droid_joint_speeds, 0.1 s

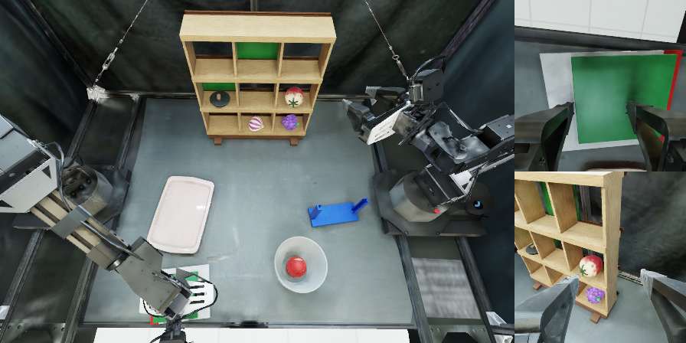R joints 21 -44 57 97 -76 -77, 140 -234 310, 83 53 -17, 54 -84 -1, 61. L joints -38 23 13 -5 57 47, -250 160 20, -2 10 -99, -10 99 10, 56. Camera -259 -7 723, 46 -1 -89, 1 -100 2

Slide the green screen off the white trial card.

[0.00, 0.00, 0.00, 0.00, 0.00, 0.00, 0.00, -0.12, -0.12, 0.18, -0.01, -0.07, -0.11, 0.10]
